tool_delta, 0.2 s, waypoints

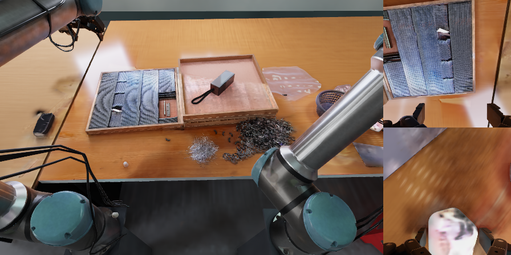R 794 726 556, 0 100 0, -61 0 80, 77. L -372 407 704, 1 94 34, -100 1 1, 87. Camera 728, -1 80 60, 100 1 0

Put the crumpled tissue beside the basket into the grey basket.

R500500505500500500501 L500500500500500500501
